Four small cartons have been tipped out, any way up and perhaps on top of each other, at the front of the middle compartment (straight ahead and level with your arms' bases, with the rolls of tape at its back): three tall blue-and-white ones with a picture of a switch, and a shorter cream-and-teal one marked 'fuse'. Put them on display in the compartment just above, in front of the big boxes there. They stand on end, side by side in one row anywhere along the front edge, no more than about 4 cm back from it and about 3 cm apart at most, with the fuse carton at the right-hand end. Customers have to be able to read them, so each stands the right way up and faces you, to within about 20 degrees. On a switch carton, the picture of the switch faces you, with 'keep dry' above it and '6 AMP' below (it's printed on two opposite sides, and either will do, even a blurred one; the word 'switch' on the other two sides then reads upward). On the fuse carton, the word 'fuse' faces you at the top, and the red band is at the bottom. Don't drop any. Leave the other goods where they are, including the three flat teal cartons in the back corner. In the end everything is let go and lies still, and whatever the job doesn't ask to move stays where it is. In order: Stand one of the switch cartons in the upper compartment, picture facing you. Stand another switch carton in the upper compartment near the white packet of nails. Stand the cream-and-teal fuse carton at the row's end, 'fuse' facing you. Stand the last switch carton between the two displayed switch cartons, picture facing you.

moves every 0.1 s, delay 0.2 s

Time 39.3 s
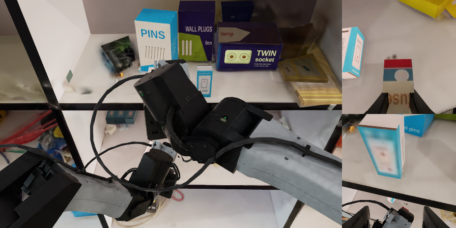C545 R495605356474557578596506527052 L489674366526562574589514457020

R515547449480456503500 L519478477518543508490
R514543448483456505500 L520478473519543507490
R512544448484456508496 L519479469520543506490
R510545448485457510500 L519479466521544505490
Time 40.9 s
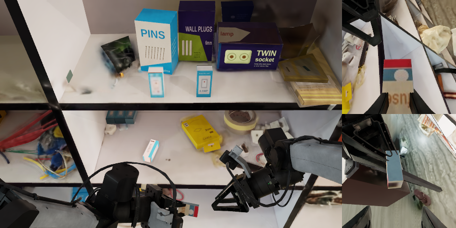C545 R518660334414550487527566570048 L502666333587545521482568429020

R494496488492499505500 L503491489501506496490
R495497487492499505500 L503491489501506496490
R495497487491499505500 L503491489500506496490
R495497487491499505500 L502493491500505497490
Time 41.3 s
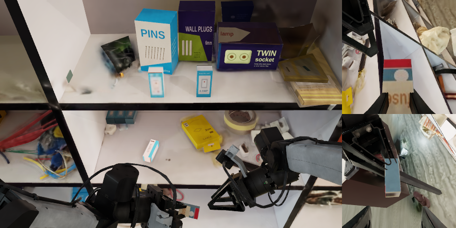C545 R517659334414549487527565571048 L502665333587544520481569430020

R496498487492499504500 L501497493500503498490
R497499489493499502500 L499501495
R499500492495500501500 L499502497
R500501495497500500500
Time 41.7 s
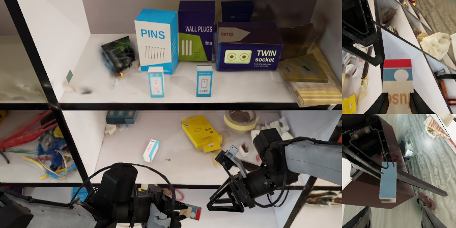C545 R516658332412545484523570568048 L503663331589542516480569431020

R501501498 L501498501
L501499501
L500499501
hold
